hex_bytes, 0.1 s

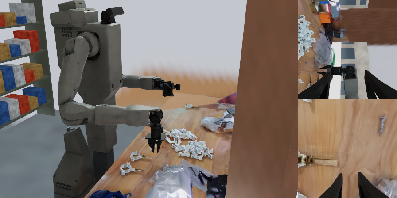R 38 820 1410, 0 100 0, 97 0 -26, 22. L 160 626 1849, 39 0 -92, -1 -100 0, 49. Camera 883, 0 34 94, 100 0 0

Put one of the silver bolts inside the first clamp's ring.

85D88E80A7EC7F67FDC0B800800800800800800706
